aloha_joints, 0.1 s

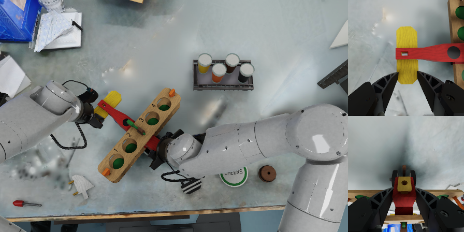R joints 24 -70 -44 -120 -51 -10 30, 357 55 100, 33 39 -86, -76 65 0, 40. L joints -39 -46 67 -96 -102 36 -14, 465 257 109, 21 -17 -96, -65 -76 -1, 50. Camera 120 6 1026, 34 -2 -94, -5 -100 0
[-0.686, -0.811, 1.170, -1.683, -1.783, 0.623, -0.238, 0.56, 0.412, -1.228, -0.774, -2.102, -0.891, -0.171, 0.525, 0.45]

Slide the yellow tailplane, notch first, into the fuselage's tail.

[-0.686, -0.813, 1.169, -1.685, -1.786, 0.623, -0.235, 0.69, 0.412, -1.228, -0.774, -2.102, -0.891, -0.171, 0.525, 0.00]
